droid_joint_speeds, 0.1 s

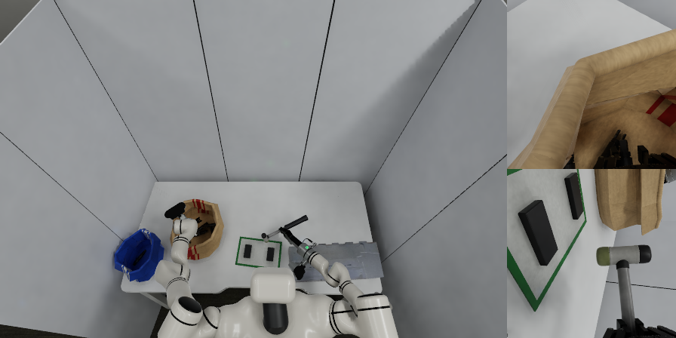R joints 9 116 -124 -53 -17 -22 -62, 420 -64 105, 73 58 -35, 22 29 93, 13. L joints -41 -105 84 33 153 46 -213, 491 363 42, 41 10 -91, 52 -84 14, 26. Camera -104 41 1459, 54 1 -84, -2 -100 -3

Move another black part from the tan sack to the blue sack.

[0.00, 0.00, 0.00, 0.00, 0.00, 0.00, 0.00, 1.00, 0.37, -0.13, 0.11, 0.73, 0.26, 0.32, -0.30, 0.58]
